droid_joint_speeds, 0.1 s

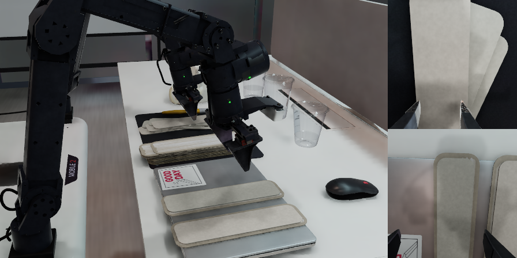R joints 13 100 81 -55 3 8, 375 -217 106, 24 2 -97, 9 -100 0, 81. L joints -19 106 71 -40 -7 -24, 371 194 34, 24 2 -97, 11 -99 0, 39. Camera 143 -899 475, 19 90 -40, 98 -21 0

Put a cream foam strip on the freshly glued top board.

[0.00, 0.00, 0.00, 0.00, 0.00, 0.00, 0.09, -0.01, 0.00, -0.04, 0.05, 0.00, -0.01, 0.55]
